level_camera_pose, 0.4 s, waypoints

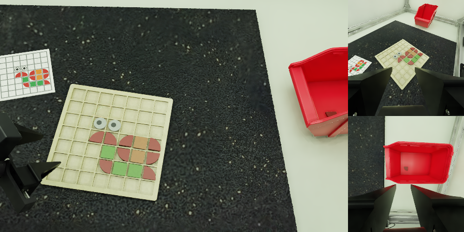R 403 499 336, 0 100 0, 99 0 13, 34. L -147 567 211, 57 70 43, 61 0 -80, 53. Camera 691, 9 89 44, 100 -10 0
R601625334500600500599500513034 L463642303557570543561500420053

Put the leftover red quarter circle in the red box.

done
